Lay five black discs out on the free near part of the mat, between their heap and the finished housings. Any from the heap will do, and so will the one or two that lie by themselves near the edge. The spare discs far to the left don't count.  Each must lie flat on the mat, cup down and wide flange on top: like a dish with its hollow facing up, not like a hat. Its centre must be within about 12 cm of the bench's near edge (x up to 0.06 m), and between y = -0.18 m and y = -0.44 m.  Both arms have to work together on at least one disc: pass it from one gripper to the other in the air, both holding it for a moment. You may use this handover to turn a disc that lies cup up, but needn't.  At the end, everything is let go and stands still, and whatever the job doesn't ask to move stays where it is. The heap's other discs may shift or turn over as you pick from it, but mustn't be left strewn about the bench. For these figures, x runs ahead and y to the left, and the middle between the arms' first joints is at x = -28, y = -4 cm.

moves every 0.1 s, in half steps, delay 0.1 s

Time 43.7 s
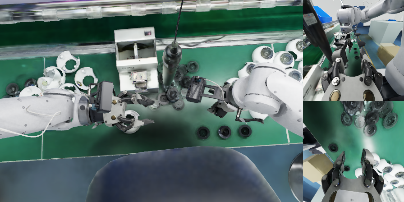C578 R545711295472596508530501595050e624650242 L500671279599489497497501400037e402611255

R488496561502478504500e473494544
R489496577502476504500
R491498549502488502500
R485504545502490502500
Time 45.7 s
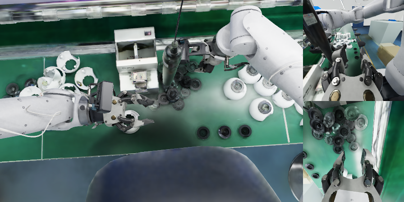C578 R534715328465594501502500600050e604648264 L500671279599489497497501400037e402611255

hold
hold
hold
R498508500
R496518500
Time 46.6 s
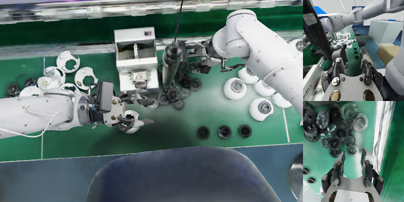C578 R533721329465594501502499600050e602651265 L500671279599489497497501400037e402611255

R494518498
R496510496
R498504498e500488504
Re500486506
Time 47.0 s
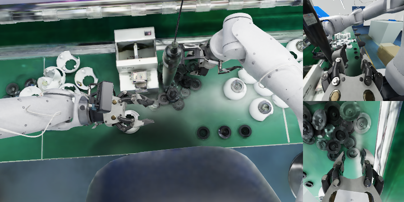C578 R532724328465594501502500600050e600652265 L500671279599489497497501400037e402611255

R504500502500500498490
R504500502500500500490
R502502500500500500484
R500502500500500500490
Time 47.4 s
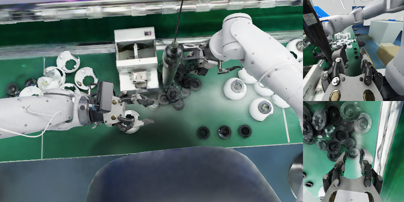C578 R532724328465594501502500600041e601651266 L500671279599489497497501400037e402611255

R506484498500500500492
R510464499500500500492
R514450503500500500492e516466501
R512448505e516464501
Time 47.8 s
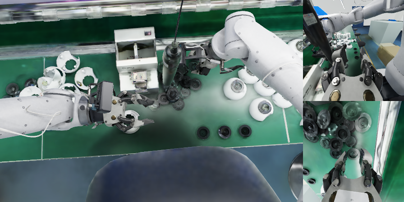C578 R533720327465594500502501600040e602649265 L500671279599489497497501400037e402611255

R512468505
R504488502
hold
hold
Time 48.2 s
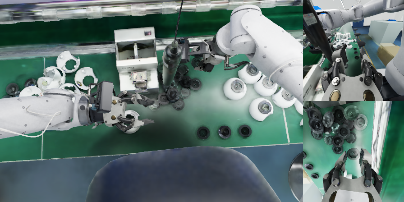C578 R535715328465594500502501600040e605645265 L500671279599489497497501400037e402611255

hold
R504498494502506500490
R509498489502512500490
R522498471500524500490
R531496460498536500490
R537496452498538500490
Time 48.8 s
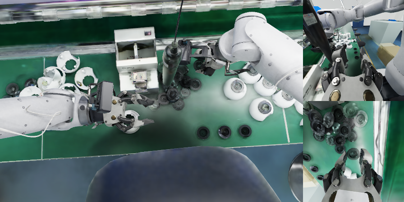C578 R537715324466594506516500599040e609645261 L500671279599489497497501400037e402611255

R539496451500538500490
R540498449500538500490
R540498447500538500490
R538498448500538500490
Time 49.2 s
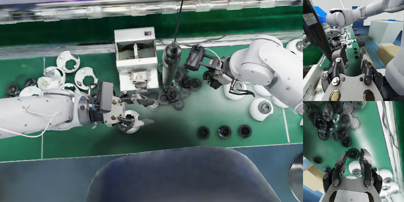C578 R545714315469594515544500590040e620644251 L500671279599489497497501400037e402611255

R538498448500538500490
R535500450500538500490
R535500450500538500490e530500444
R536500448500538502490e528498444
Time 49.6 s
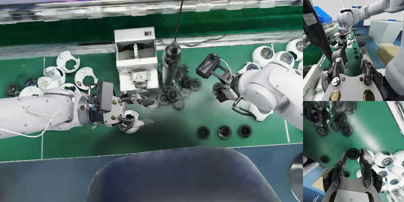C578 R553713304476594525570499571040e628642239 L500671279599489497497501400037e402611255

R538504446498540502490
R540504449498540500490
R537502450500538500490
R531506456500534500490
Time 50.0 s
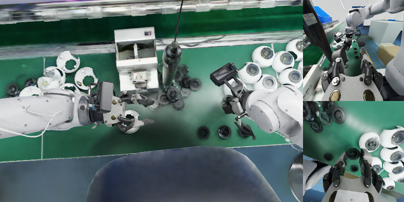C578 R560713295482594530586500550040e632641230 L500671279599489497497501400037e402611255

R529512460500532500490
R516524473500520500490
R509534485498508500490
R503538492
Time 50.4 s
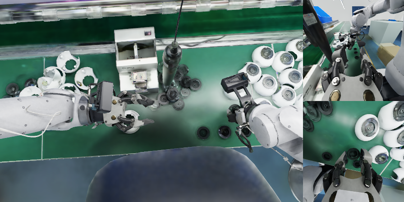C578 R564716289488594533594500534040e634639225 L500671279599489497497501400037e402611255

R502540498
R500532498
R500522498
R498512500
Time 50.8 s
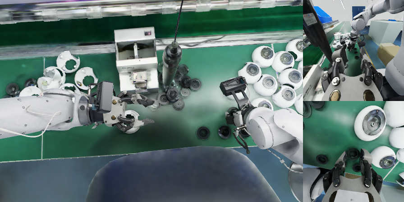C578 R565723289488594533595501533040e634640225 L500671279599489497497501400037e402611255

R498510500
R498508500500500500514
R500506500500500500511
R502484498500500500508
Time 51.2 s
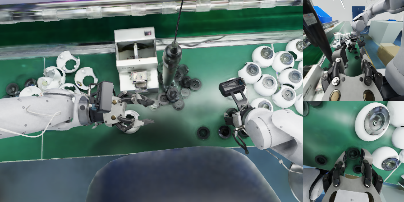C578 R564724288488594532594501533046e633640225 L500671279599489497497501400037e402611255

R505464492
R504450494
R504450494
R502470498
